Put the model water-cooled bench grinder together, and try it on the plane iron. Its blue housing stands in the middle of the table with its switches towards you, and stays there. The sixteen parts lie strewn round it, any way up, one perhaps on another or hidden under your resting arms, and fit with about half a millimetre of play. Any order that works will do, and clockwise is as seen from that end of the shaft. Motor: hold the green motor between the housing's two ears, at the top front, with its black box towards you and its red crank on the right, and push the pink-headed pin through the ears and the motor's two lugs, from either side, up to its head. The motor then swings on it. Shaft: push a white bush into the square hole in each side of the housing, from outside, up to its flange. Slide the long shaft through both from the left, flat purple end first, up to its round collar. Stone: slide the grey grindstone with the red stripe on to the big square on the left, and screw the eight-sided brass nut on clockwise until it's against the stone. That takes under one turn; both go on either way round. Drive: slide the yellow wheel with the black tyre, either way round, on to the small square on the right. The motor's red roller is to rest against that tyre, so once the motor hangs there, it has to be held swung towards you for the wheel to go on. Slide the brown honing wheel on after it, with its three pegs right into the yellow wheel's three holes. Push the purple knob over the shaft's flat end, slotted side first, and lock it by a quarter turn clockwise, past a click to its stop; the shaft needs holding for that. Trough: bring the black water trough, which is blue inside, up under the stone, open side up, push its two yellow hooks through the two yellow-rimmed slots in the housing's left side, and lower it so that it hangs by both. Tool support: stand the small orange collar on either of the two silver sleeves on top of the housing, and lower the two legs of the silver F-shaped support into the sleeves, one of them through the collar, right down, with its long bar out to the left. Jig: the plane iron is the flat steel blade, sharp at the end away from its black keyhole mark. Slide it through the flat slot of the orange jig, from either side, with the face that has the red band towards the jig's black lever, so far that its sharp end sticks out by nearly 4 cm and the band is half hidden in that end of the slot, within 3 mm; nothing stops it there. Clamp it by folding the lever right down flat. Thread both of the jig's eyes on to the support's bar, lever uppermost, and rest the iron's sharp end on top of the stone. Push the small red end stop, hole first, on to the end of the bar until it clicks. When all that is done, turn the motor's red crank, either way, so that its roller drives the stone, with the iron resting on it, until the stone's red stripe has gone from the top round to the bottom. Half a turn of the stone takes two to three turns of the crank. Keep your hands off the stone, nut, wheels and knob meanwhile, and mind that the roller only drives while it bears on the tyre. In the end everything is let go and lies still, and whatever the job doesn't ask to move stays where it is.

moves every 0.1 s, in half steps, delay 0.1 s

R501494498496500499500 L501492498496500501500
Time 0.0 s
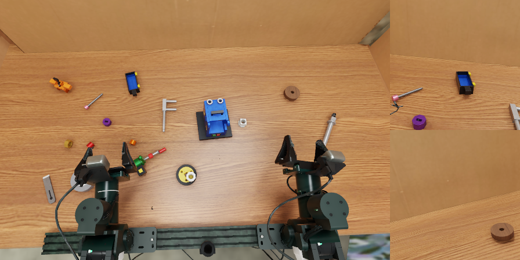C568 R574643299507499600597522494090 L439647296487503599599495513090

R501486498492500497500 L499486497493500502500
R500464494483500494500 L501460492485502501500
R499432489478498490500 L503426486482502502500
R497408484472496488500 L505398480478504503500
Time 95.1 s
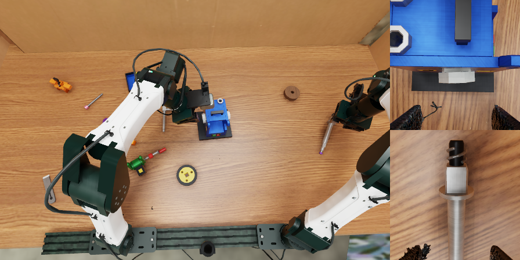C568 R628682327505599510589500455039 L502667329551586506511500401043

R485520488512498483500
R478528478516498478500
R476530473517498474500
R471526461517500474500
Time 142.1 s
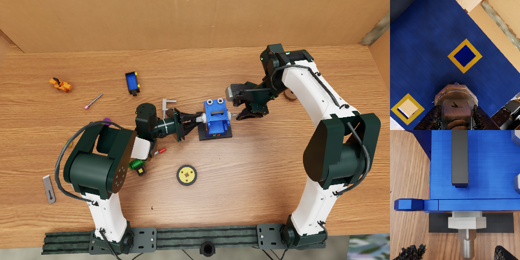C568 R534667331448585489489506599044 L505676329592518533488431571018

R532468517513502492500 L508502501
R532468517513504492500 L508502501
R532468517513504492500 L508504501
R529474514511504491500 L508502501
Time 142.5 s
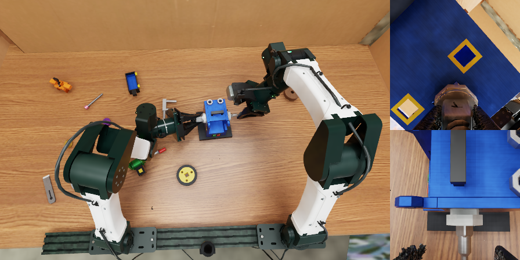C568 R535666331448585490489505599044 L505676329592518533488431571018

R520478509509502492500 L508504501
R513488505506500494500 L508504501
R508498501 L508502501
R504502499 L508504501
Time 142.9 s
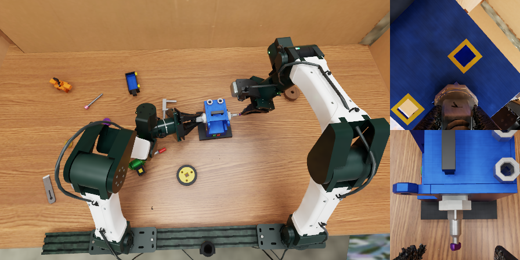C568 R538662333450587495490500600044 L505676329592518533488431571018

L508504501
L508502501
L508502501
L508502501
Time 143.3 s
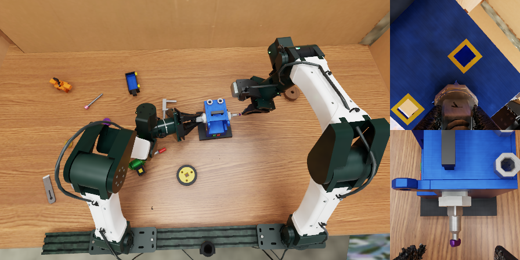C568 R538662333451587495490500600044 L505676329592518533488431571018

R488496492498498499506 L508504501
R478490484498496499506 L508502501
R460476467500492500510 L508502501
R444464453502488501507 L508504501
R446468454499490502500 L508504501
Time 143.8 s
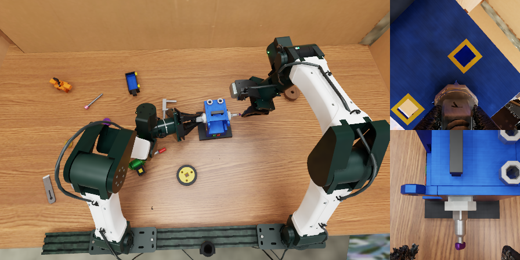C568 R536660331452587495488499599054 L505676329592518533488431571018

R449476445496490501507 L508504501
R452484437490490499507 L508504501
R446482429490490499500 L508504501
R457488445492492499500 L508502501
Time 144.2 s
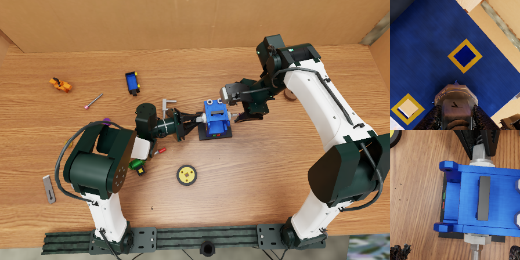C568 R528653323452587493480497598062 L505676329592518533488431571018

R463488443492492499507 L508502501
R461488436492492499507 L508504501
R456484426492490499500 L508502501
R464488439492492499500 L508502501
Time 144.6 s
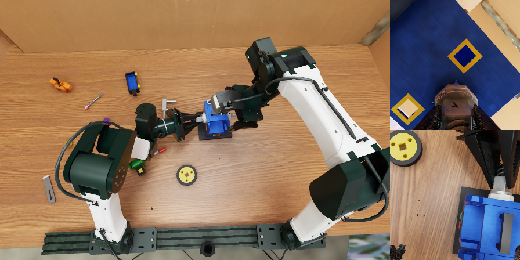C568 R522648315452587490474497597069 L505676329592518533488431571018

R464502439492492497507 L508504501
R458518433491492497507 L508502501
R458520437491492497500 L508504501
R456536449494494498507 L508502501
